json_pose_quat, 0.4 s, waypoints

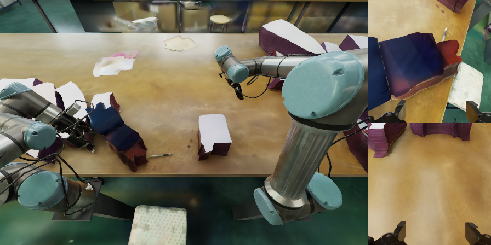R 557 -345 131, 2 -54 -84, -100 2 -4, 87. L 215 400 160, -13 -51 -85, -86 -36 35, 88. Camera -112 -2 762, 58 0 -81, 0 -100 0
{"right": {"position": [0.557, -0.345, 0.131], "rotation": [0.186, 0.670, -0.688, 0.209], "gripper": 0.087}, "left": {"position": [0.215, 0.400, 0.160], "rotation": [0.261, 0.822, -0.500, 0.078], "gripper": 0.088}}

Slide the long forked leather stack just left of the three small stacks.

{"right": {"position": [0.444, -0.160, 0.135], "rotation": [0.191, 0.681, -0.679, 0.197]}, "left": {"position": [0.215, 0.400, 0.161], "rotation": [0.260, 0.822, -0.500, 0.078], "gripper": 0.087}}
